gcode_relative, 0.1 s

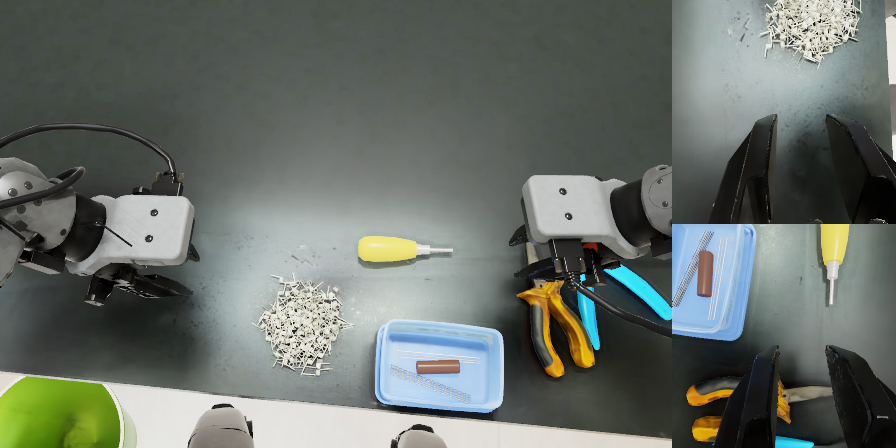R 276 -164 82, -9 57 -82, 99 15 -1, 26. L 235 135 81, -2 -56 -83, -100 3 1, 28. Camera 86 -12 633, 35 3 -94, 9 -100 0

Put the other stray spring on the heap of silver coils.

T1 G91 G1 X0.0 Y0.0 Z0.0 A0.0 B0.0 C0.0 S27.3
T2 G91 G1 X0.0 Y0.0 Z0.0 A0.0 B0.0 C0.0 S28.8
